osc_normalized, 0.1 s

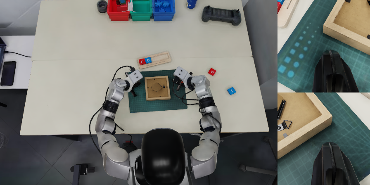R 398 -110 18, 34 61 -71, 86 -51 -2, 0. L 388 66 17, 34 -61 -72, -87 -49 1, 0. Camera 19 59 1006, 31 1 -95, -2 -100 -2

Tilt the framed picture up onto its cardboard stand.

[0.003, 0.005, -0.003, 0.000, 0.000, 0.000, 1.00, 0.003, -0.008, -0.004, 0.000, 0.000, 0.000, 1.00]
